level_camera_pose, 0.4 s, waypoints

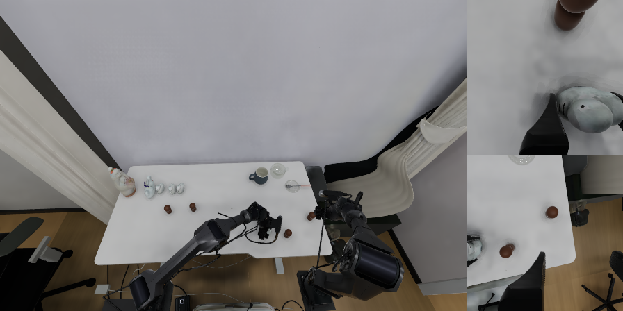R 427 824 323, 13 96 25, 99 -10 -13, 80. L 188 1037 322, 33 94 -11, -32 0 -95, 63. Camera 1057, 0 78 63, 100 -1 0
R607706331513596525599490487080 L547759330533594489468500405063

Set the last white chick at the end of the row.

L544753332532594488469499405022
